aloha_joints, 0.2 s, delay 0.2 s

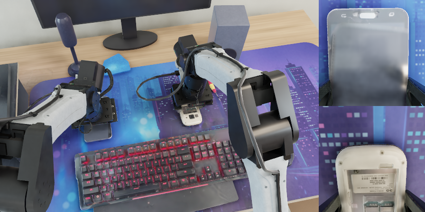R joints 7 131 102 -54 0 6, 462 -178 20, 12 1 -99, 0 -100 -1, 62. L joints -18 125 89 -32 -7 -17, 476 96 21, 39 0 -92, 0 -100 0, 77. Camera -15 4 751, 56 -11 -82, -19 -98 0
[-0.318, 2.174, 1.547, -0.556, -0.126, -0.292, 0.78, 0.117, 2.279, 1.780, -0.951, 0.004, 0.113, 0.63]

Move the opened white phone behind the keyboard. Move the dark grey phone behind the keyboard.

[-0.318, 2.174, 1.547, -0.554, -0.126, -0.292, 1.00, 0.117, 2.279, 1.780, -0.951, 0.004, 0.113, 0.84]
